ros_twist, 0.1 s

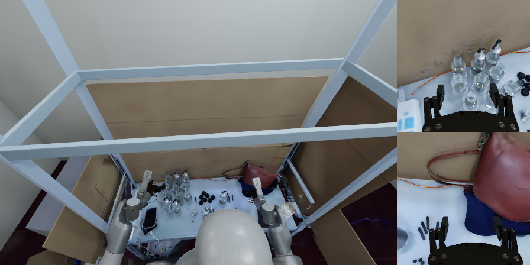R 465 -256 169, 82 6 -57, 11 -99 4, 69. L 467 323 288, 79 -23 -56, -28 -96 1, 69. Camera -47 78 1229, 71 -1 -71, -4 -100 -2

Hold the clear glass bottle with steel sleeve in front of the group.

right_twist: {linear: {x: -0.046, y: 0.092, z: -0.056}, angular: {x: 0.16, y: -0.27, z: 0.48}}
right_gripper: {position: 0.069}
left_twist: {linear: {x: 0.000, y: 0.000, z: 0.000}, angular: {x: 0.00, y: 0.00, z: 0.00}}
left_gripper: {position: 0.069}
